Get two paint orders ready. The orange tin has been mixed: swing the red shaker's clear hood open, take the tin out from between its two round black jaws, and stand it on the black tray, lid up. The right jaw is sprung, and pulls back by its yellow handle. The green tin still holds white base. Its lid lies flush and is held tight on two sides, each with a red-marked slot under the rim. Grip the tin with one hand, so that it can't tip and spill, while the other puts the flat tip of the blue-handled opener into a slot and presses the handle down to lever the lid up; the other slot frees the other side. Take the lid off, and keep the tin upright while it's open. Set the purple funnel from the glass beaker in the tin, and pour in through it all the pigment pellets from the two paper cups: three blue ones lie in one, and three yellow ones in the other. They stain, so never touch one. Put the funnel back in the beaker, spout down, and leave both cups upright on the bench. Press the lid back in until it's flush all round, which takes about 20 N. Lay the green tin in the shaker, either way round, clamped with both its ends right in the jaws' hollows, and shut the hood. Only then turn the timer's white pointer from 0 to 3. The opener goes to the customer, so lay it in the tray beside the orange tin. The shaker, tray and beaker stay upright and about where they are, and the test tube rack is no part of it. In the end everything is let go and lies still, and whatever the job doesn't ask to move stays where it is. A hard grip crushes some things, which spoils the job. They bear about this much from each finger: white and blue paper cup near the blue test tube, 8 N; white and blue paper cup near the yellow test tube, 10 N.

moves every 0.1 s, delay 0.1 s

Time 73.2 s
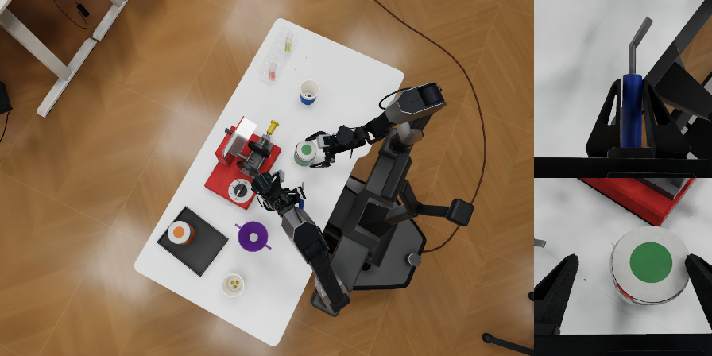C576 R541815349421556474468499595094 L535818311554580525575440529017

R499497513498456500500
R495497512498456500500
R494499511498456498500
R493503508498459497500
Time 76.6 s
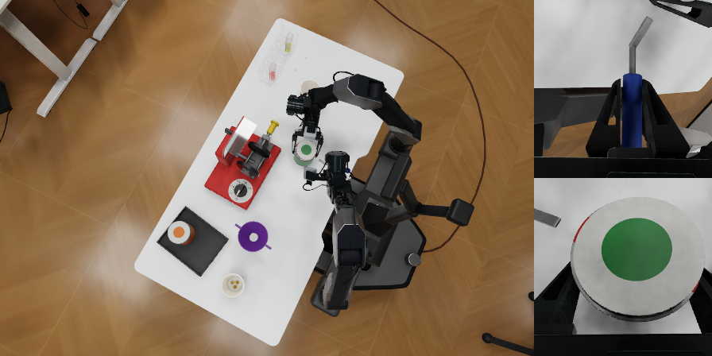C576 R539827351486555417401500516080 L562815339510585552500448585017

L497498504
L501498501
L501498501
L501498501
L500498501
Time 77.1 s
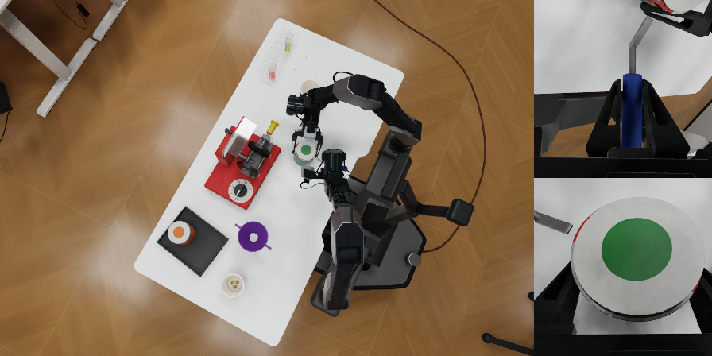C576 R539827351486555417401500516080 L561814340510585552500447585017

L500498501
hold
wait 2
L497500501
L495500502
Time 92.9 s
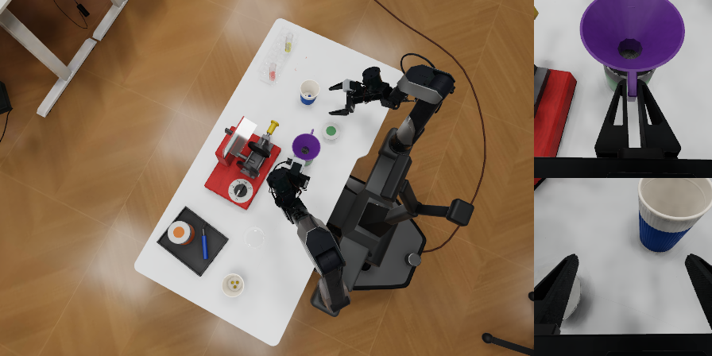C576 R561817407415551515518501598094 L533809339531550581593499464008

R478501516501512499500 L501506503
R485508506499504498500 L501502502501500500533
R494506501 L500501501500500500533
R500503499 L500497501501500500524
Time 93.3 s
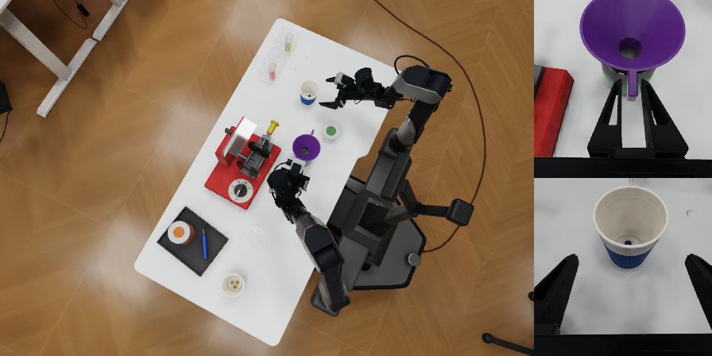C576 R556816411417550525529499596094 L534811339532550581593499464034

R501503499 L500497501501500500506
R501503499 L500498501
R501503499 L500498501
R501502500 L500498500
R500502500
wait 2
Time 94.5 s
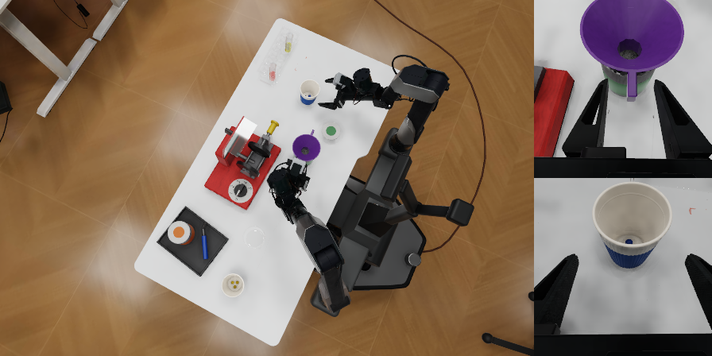C576 R554818412418551525529500596094 L534810339532550581593499464039

R475515508500500501495 L482484459500492500500
R475515508500500501495 L477488445500483501509
R476515508501500500495 L475493437499475501509
R483509505501500500495 L476497432499472501512
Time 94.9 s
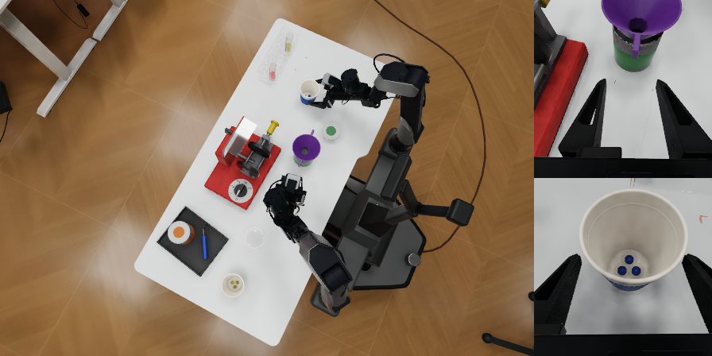C576 R545824415418551525529500596088 L527806322518550585598499480045

R489504503500500500495 L477497432499472501508
R495500501500500501495 L477498432499473501511
R497499501500500501495 L478498432499473502507
R499499500500500500495 L478500431499474502510
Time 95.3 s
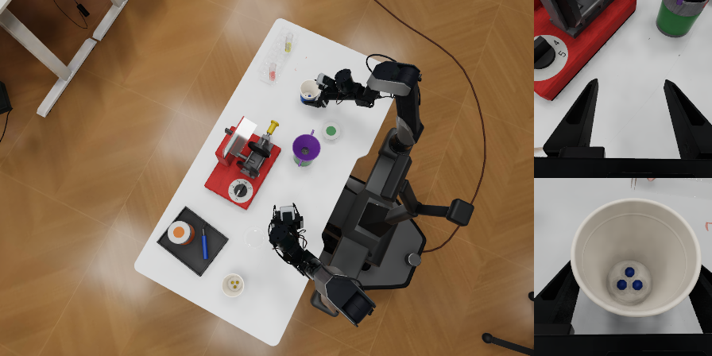C576 R541826416418551525529500596080 L516805294482552584598500522061

R499499500501500500495 L480500431500475502507
R499499500501500501495 L479502431500476501510
R499498500500500501495 L479504432500477501507
R500499500500500500495 L476507432500476500510
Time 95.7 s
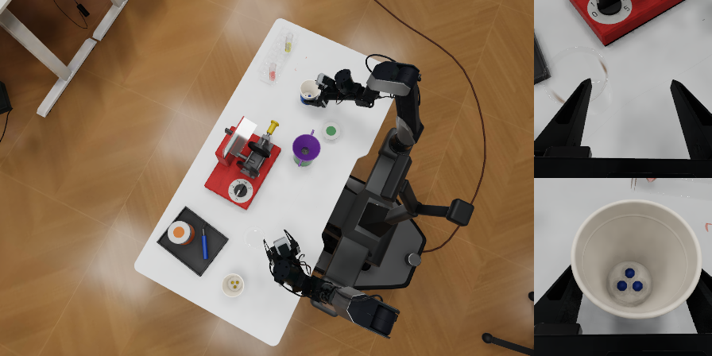C576 R541826416417551525529500596073 L508805268455551574586503550073

L475509432500477500507
L472512433501478499510
L470515433502478498507
L470518434502478497510
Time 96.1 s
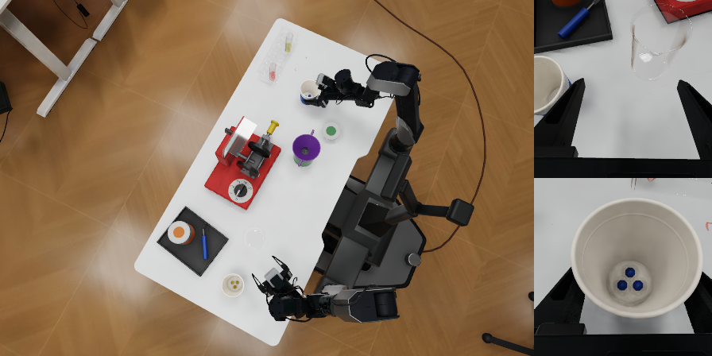C576 R541826416418551525529500596071 L498808244437549559569502572085

L470518435502479498507
L470518458502485498506
L471519478502491499500
L484512494500497499500
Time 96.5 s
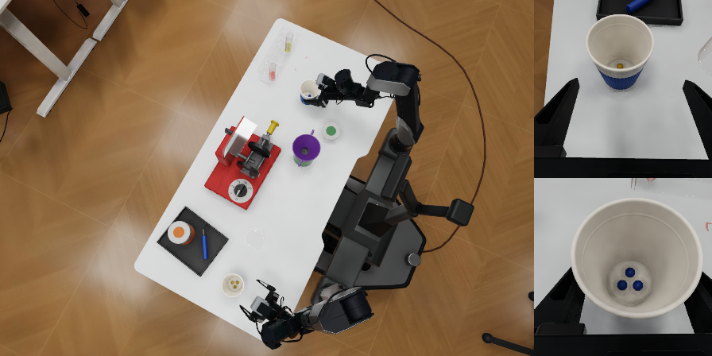C576 R541826416418551525529500596071 L487814227426549547553500585093

L496507500
hold
hold
hold
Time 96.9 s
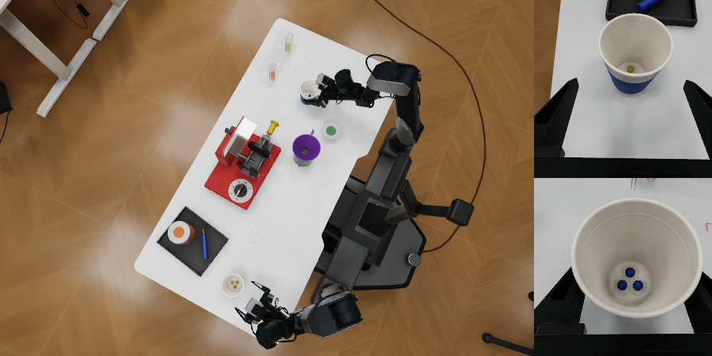C576 R541826416418551525529500596071 L485816226426549545552499586094

R500492500 L494508507
R500483500 L488514513
R498469496504497500500 L485518517500501499495
R496461492507495499500 L484518516501501499495
R494465476517485495500 L482516515500501500495
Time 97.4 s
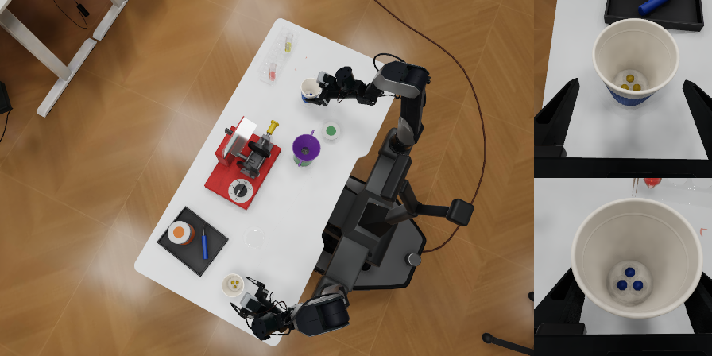C576 R542820415419553524527497596071 L479820230425549544551500586091

R492472462526477491500 L482517514500501499495
R493479452529474489500 L488512511500501499495
R493478449530473489500 L492507506500501500495
R493476446530473489500 L496503502500501500495
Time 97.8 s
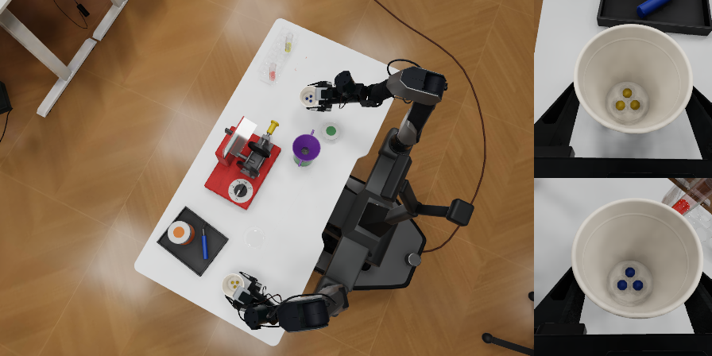C576 R540811400420557520494460591071 L474825234426550545551499586084

R493474444530473489500 L498501500500500500495
R492475447530475489500 L499500500500500500495
R491477449530478489500 L500501500500500500495
R492484462530487493500 L500501501500500500495
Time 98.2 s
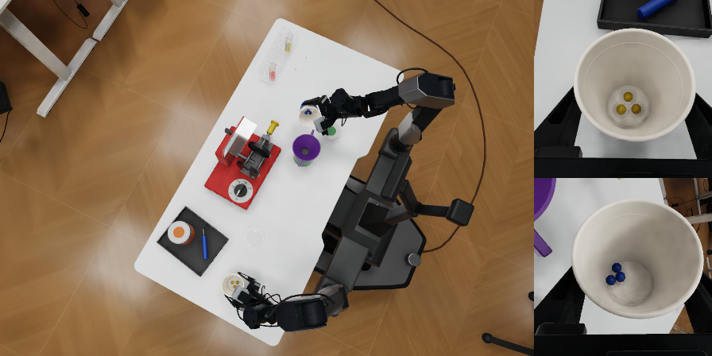C576 R538802381424563519457430557071 L473825234426550545552499586077

R495490473530493497500 L500501500500500500495
R498499479528497498500 L500500500500500500495
R498500481527498500500
R499500483525498500500
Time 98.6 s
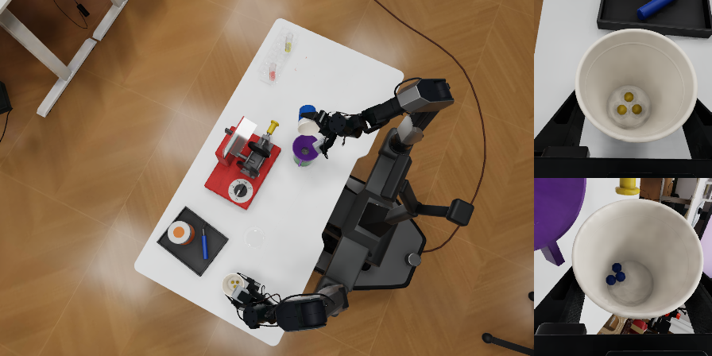C576 R536797372425551542451414516071 L473825235426550545552499586072

R500502484523498499500
R499501486521499500500
R499501487519499500500
R499502488516499499500
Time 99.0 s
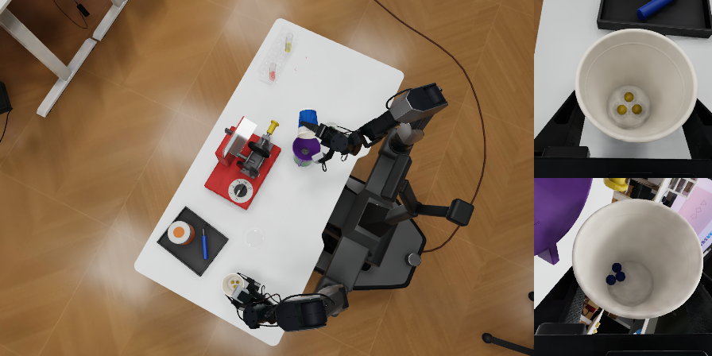C576 R537796367425536555450414488071 L473825235426550545552499586071

R500502489515499500500
R500501490515500500500
R500502491514500500500
R499502491513499500500
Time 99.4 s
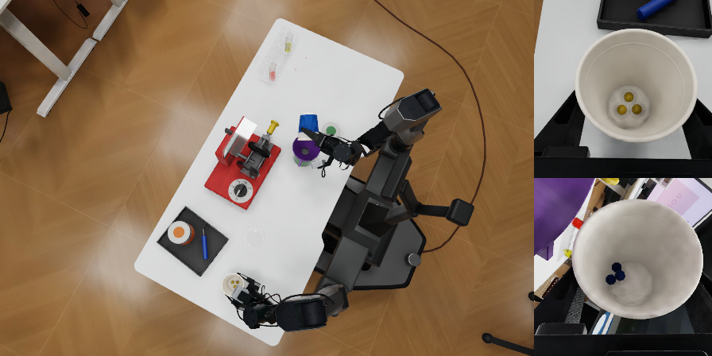C576 R537795365425525561450418472071 L473825235426550545552499586071

R500502492513500500500
R500503494509500500500
R500504496505500500500
R500503498
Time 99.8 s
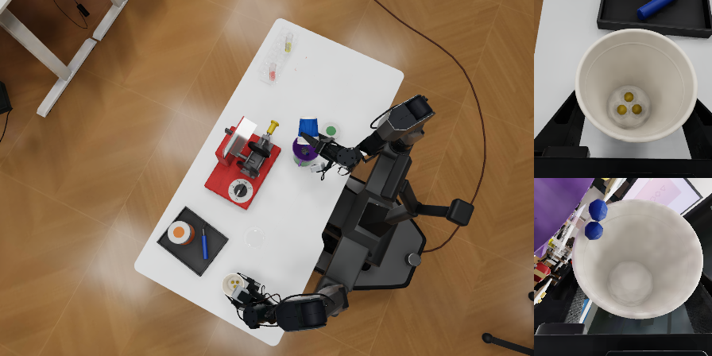C576 R537795362425514564451423459071 L473825235426550545552499586071

R500502499
hold
hold
hold
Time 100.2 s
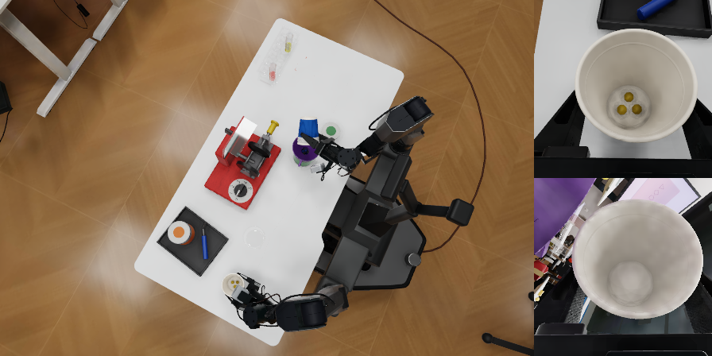C576 R537795362425514564451423459071 L473825235426550545552499586071

hold
hold
hold
hold
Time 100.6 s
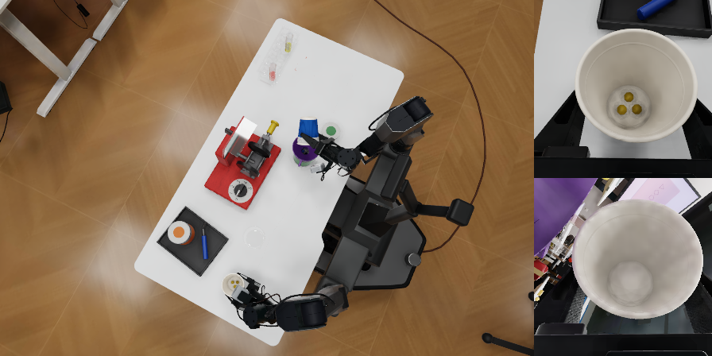C576 R537796362425514564451424459071 L473825235426550545552499586071

hold
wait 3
R500500504491500500500 L500491500
R499499508483499500500 L500483500
R499492517472500500500 L501467505497503502500
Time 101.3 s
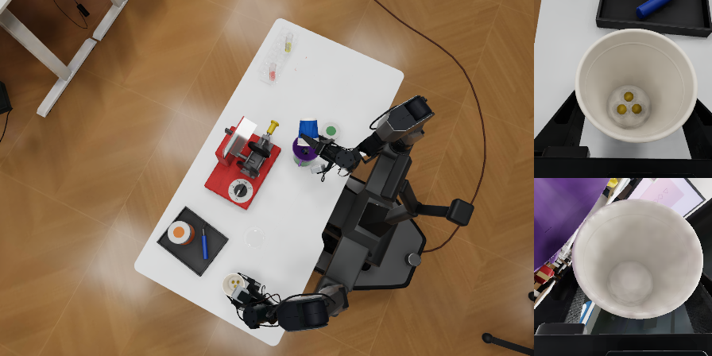C576 R537798361424520562450421464071 L474824235427551545551498586071

R500489526462503502500 L502456510495505504500
R502492538461508505500 L509450529487513509500
R502497546462513508500 L516451546480520513500
R504506551464516510500 L521453556478525514500
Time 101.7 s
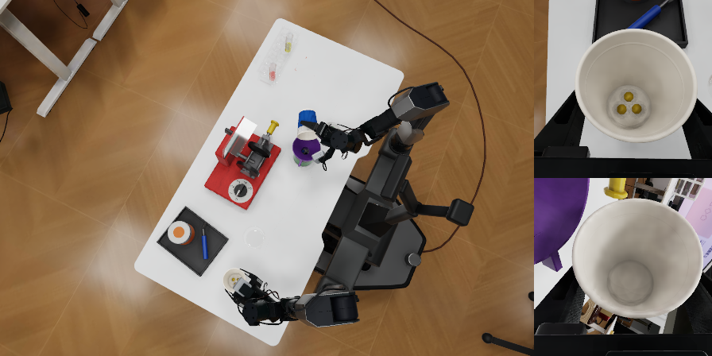C576 R536797372425547545456412518071 L477808244430553547564517575071

R506511552465518512500 L522454557478525513500
R508516550465519513500 L522462559479524513500
R509520548465520513500 L522468562481525513500
R509521547466520514500 L524481566483524511500
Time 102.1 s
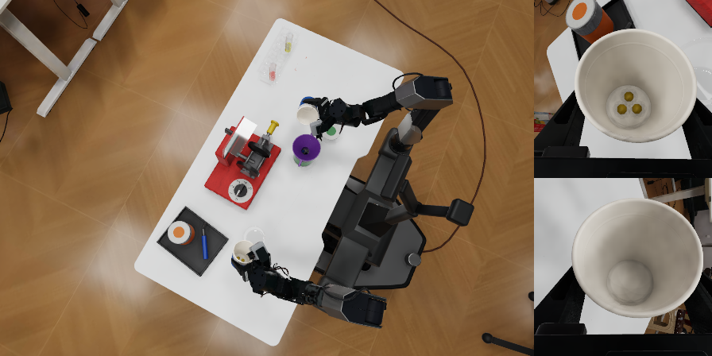C576 R537803389425556535480430569071 L486795265437558552577549541071

R509521547466519515500 L524488568484524510500
R508521546466519515500 L526499570485523509500
R508521547466519515500 L525505571486521508500
R507520543469517514500 L528508571489518507500
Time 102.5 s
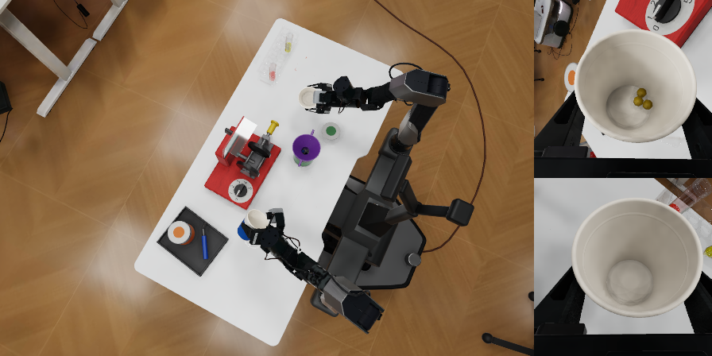C576 R539809402421554527509466594071 L493792287443560556577564510071

R507521541473516512500 L529508571492516506500
R505524526484510507500 L532508569494512504500
R504528514494505502500 L532508568495509503500
R502529504 L534508568496508502500
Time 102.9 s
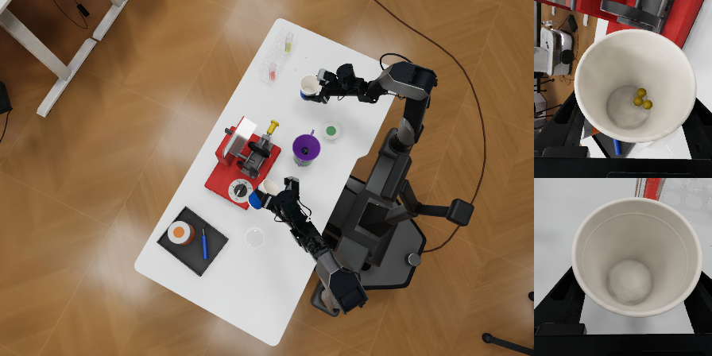C576 R540817415417550525528498596071 L504795316448563558571570488071

R502527501 L534508567497507502500
R502520501 L533507564497506503500
R502514501 L532506561496505505500
R501506501499501500524 L526503544492504513500
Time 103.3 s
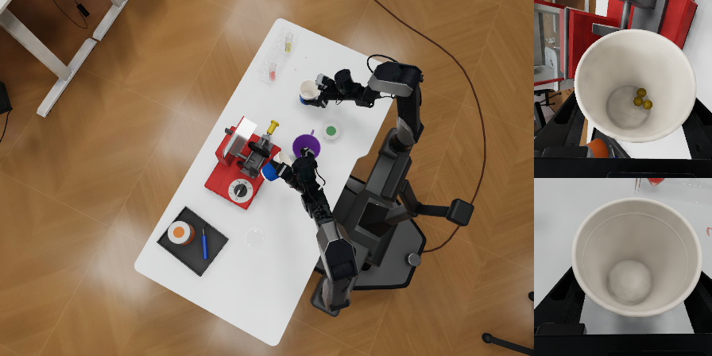C576 R540826415417551524528499596071 L516798339449563558566572480071

R501502501499501500524 L521501529489503521500
R500500501499500500514 L518499516488502524500
L518498511488501524500
L516499508488501523500
